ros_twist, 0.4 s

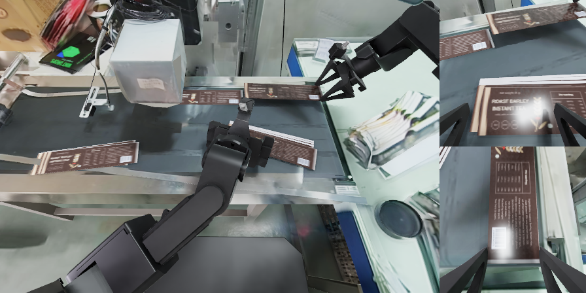R 648 -268 35, 1 59 -81, 100 -1 1, 60. L 490 -31 34, 75 -29 -59, -34 -94 2, 98. Base. Camera 219 26 445, 50 0 -86, 1 -100 0

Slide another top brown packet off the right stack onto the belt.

right_twist: {linear: {x: 0.019, y: -0.013, z: -0.007}, angular: {x: -0.05, y: -0.01, z: 0.01}}
right_gripper: {position: 0.055}
left_twist: {linear: {x: -0.001, y: -0.001, z: 0.000}, angular: {x: -0.03, y: 0.02, z: 0.00}}
left_gripper: {position: 0.100}
cmd_vel: {linear: {x: 0.000, y: 0.000}, angular: {z: 0.000}}
